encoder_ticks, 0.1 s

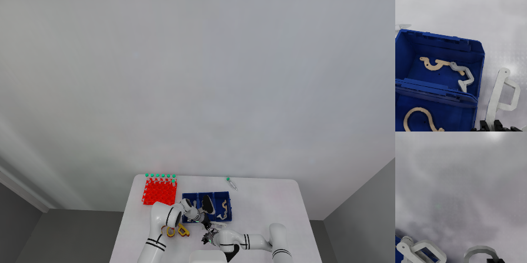R joints 52 106 -147 -100 30 75 232, 308 2 73, 34 26 -90, -64 77 -2, 6. L joints -107 -102 44 -60 -51 -28 98, 378 -21 72, 9 -40 -91, -97 -25 1, 12. Camera -58 28 1317, 68 1 -73, -1 -100 -2
2635,3255,380,907,2385,2897,4692,6,831,883,2552,1361,1465,1726,3164,12

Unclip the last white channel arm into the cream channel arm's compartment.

2636,3287,379,904,2362,2933,4741,0,830,885,2547,1358,1462,1733,3169,0
